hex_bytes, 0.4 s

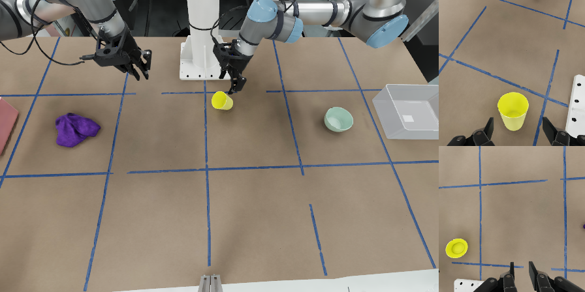R -244 534 501, 13 99 1, -99 13 -5, 29. L 50 648 566, -30 95 -10, -41 -3 91, 83. Camera 800, 3 91 41, 100 -4 0

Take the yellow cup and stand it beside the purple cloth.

800800800800800800AD97CF80680383377F7A200E
